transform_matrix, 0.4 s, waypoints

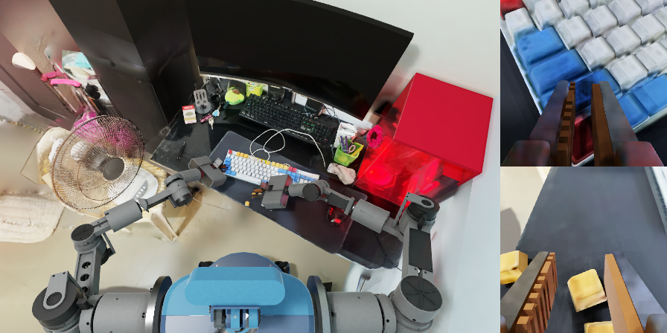R 443 -53 36, 17 78 -60, 94 -31 -15, 21. L 557 80 46, 50 -55 -67, -74 -67 0, 7. Camera 11 -19 1143, 45 -1 -89, 0 -100 1
right matrix: 0.306 0.937 0.167 0.443 0.536 -0.315 0.784 -0.053 0.787 -0.150 -0.598 0.036; gripper: 0.021
left matrix: 0.449 -0.740 0.501 0.557 -0.491 -0.673 -0.554 0.080 0.747 0.003 -0.665 0.046; gripper: 0.007

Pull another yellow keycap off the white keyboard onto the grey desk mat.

right matrix: 0.386 0.855 0.346 0.521 0.376 -0.488 0.788 -0.040 0.842 -0.174 -0.510 0.067; gripper: 0.019
left matrix: 0.454 -0.737 0.501 0.557 -0.489 -0.676 -0.551 0.081 0.745 0.005 -0.667 0.046; gripper: 0.006
